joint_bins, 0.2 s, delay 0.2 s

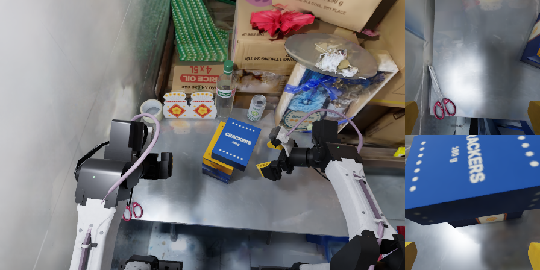R joints -5 93 73 -52 -50 -53, 353 -131 187, 27 76 -60, 87 -46 -19, 93. L joints -4 74 90 -79 -3 -4, 278 222 287, 47 3 -88, 2 -100 -2, 93. Camera 53 52 866, 47 3 -88, 5 -100 -1

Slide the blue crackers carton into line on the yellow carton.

128 128 128 127 128 129 255 128 128 128 128 128 128 254
